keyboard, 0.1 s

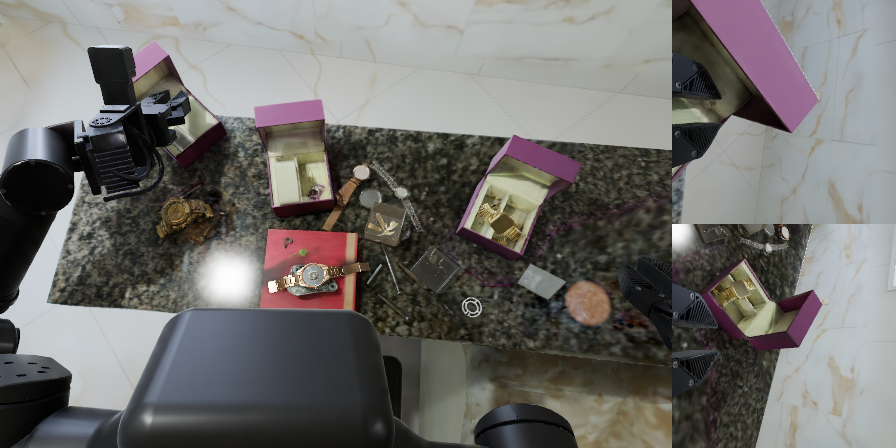R 405 584 111, -25 59 77, 96 2 29, 21. L -303 685 451, 1 64 77, 100 0 -2, 21. Camera 761, -1 96 29, 100 1 0

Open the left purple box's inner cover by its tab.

R> x1 L> a1 w1 x1
